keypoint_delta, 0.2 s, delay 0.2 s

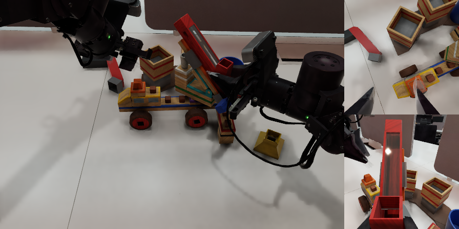R 101 367 448, -79 11 61, 61 -3 79, 24. L -97 366 484, 21 83 52, 92 2 -40, 50. Camera 533, 2 74 68, 100 -2 0

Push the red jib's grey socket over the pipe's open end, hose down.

R475495480544514552520515509 L482524548494518464490517475
